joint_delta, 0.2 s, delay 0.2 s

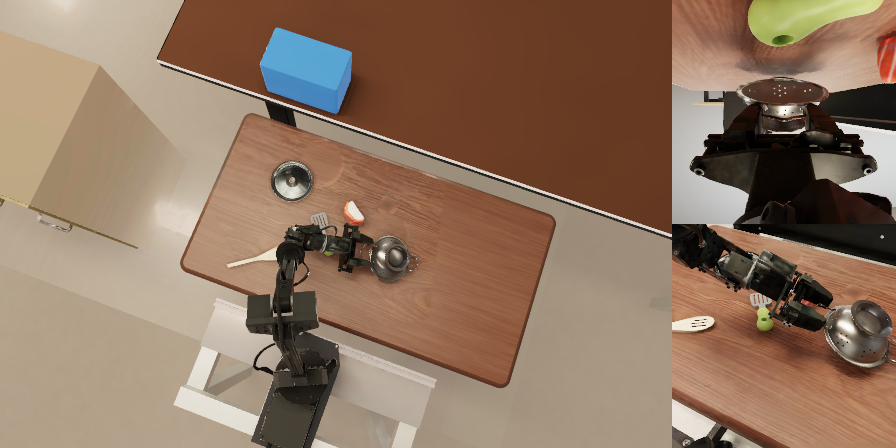R joints 23 20 37 -66 76 145, 274 -42 57, 17 -90 -39, 98 18 1, 36. Camera 115 -35 1076, 19 7 -98, 32 -95 0

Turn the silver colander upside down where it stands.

R519550493527452541494
